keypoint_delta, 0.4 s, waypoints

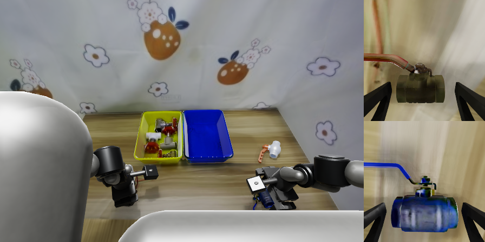R 277 608 237, -21 98 -5, -18 1 98, 89. L -183 612 247, 0 100 -2, 33 -2 -94, 74. Base. Camera 638, 0 72 69, 100 0 0

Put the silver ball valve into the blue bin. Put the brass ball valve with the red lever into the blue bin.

R498505500 L500505500501500496498500505
